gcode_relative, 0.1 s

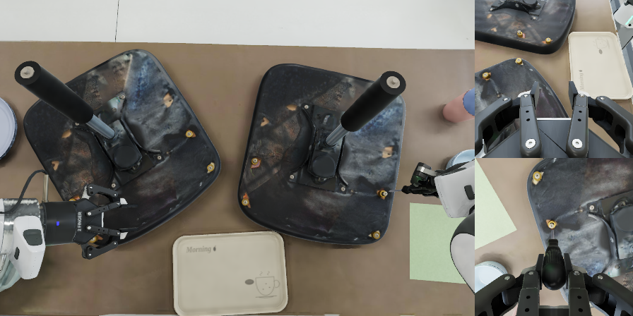R 490 -380 244, 1 0 -100, 48 88 0, 26. L 421 224 231, 5 -73 -68, -100 -7 0, 45. Camera 450 15 874, 15 -1 -99, 1 -100 1

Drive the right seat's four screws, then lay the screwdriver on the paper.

T1 G91 G1 X0.3 Y0.1 Z0.2 A0.0 B0.0 C0.0 S0.0
T2 G91 G1 X0.0 Y0.0 Z0.0 A0.0 B0.0 C0.0 S44.6
